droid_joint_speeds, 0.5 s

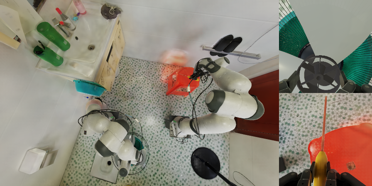R joints 8 12 -26 -127 28 128 -104, 506 -517 563, -1 31 -95, 92 -37 -13, 26. L joints -94 42 -41 -132 64 151 22, -380 131 376, 0 1 -100, 50 87 1, 83. Camera 66 -2 1543, 23 5 -97, 6 -100 -4

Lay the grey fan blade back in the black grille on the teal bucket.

[-0.28, 0.40, 0.17, 0.10, 0.75, 0.31, -0.58, 0.91, -0.11, 0.14, 0.14, 0.09, 0.14, 0.06, -0.10, 0.21]
